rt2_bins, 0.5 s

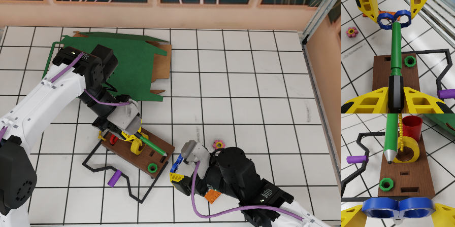R 209 -70 130, 44 74 -51, 84 -53 -3, 60. L 283 48 174, -37 -61 -70, -81 58 -8, 14. Camera 1 -4 859, 44 -5 -90, -3 -100 5

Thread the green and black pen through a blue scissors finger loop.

0 128 128 128 127 128 127 123 128 128 128 128 128 128 255
